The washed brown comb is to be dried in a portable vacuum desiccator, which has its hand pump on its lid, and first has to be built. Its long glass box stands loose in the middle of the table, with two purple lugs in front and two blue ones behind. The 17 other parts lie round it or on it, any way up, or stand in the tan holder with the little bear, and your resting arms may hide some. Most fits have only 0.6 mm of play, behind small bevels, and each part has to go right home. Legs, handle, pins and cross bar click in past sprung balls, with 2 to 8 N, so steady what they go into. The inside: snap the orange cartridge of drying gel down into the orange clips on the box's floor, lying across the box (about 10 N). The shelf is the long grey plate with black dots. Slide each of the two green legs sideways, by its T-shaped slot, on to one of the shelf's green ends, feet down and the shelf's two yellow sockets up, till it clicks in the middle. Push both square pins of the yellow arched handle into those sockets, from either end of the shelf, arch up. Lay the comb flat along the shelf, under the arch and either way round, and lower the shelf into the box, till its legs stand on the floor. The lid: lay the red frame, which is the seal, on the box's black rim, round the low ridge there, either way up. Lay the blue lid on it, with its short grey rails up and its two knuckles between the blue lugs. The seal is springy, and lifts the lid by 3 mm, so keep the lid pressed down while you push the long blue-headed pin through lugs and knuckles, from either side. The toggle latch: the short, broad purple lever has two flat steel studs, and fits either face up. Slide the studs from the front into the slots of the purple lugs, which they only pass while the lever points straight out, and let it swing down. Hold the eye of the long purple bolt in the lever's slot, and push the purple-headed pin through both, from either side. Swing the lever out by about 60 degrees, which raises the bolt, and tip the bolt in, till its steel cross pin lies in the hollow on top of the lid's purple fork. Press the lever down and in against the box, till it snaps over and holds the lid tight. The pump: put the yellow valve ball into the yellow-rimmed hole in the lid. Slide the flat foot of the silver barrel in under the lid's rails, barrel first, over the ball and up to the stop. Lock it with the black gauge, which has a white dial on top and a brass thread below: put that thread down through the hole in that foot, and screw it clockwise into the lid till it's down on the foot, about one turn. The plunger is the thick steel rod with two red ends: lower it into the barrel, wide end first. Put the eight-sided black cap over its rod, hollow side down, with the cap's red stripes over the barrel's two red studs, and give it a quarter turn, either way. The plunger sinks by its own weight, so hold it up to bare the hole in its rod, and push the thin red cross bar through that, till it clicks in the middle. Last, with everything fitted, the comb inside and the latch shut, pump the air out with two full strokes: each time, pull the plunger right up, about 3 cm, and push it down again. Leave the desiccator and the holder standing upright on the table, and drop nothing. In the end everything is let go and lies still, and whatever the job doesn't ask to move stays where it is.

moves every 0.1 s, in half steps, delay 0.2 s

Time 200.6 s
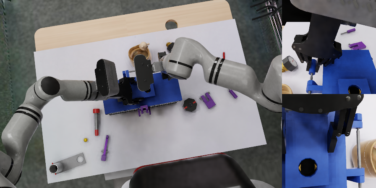C580 R515724314494597525482474595013e567628274 L498719291571570512518500402050e426637235

R484498496
R482498496
R484498496
R486500497
